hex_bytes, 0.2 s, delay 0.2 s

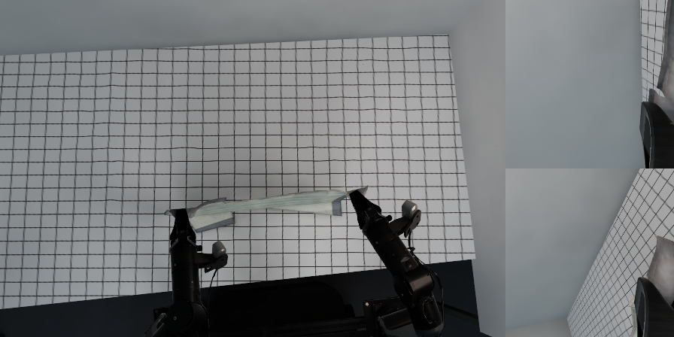R 228 1074 87, -42 41 81, 28 91 -31, 12. L -161 1078 46, -13 34 93, -10 93 -35, 12. Camera 1461, 0 99 14, 100 0 0

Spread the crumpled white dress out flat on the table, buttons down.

8728179677987E882FFFF81682E98976C803803FFF
